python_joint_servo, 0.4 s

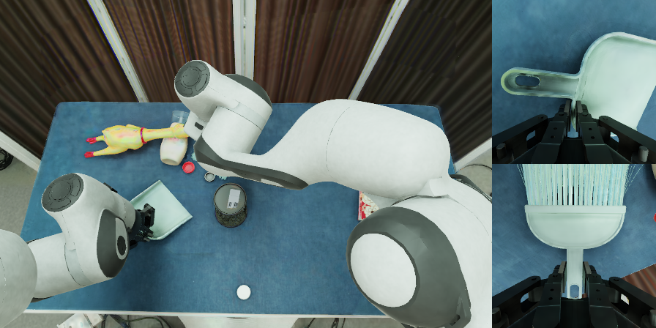R joints -7 51 41 -92 -61 128 -130, 659 32 67, 25 -16 -96, 55 84 0, 19. L joints 14 5 -17 -160 -20 164 -85, 365 231 37, -2 -12 -99, 84 -54 5, 6. Camera 221 -31 873, 38 3 -93, 4 -100 -1
right.servo_j([-0.119, 0.883, 0.719, -1.605, -1.066, 2.226, -2.269])
right.gripper.move(0.019)
left.servo_j([0.248, 0.095, -0.293, -2.799, -0.348, 2.863, -1.488])
left.gripper.move(0.006)

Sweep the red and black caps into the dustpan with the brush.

right.servo_j([-0.092, 0.855, 0.723, -1.656, -1.067, 2.233, -2.218])
right.gripper.move(0.000)
left.gripper.move(0.000)
